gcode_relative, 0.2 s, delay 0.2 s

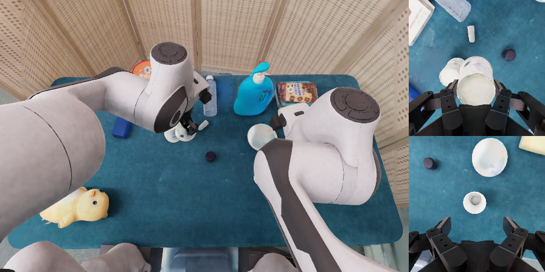R 330 -220 241, 1 0 -100, 33 -94 0, 85. L 449 79 188, -1 1 -100, -72 -69 0, 56. Camera 153 -11 849, 37 2 -93, 6 -100 0

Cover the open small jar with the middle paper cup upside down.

T2 G91 G1 X-12.3 Y-23.9 Z0.0 A0.0 B-0.1 C1.1 S55.9
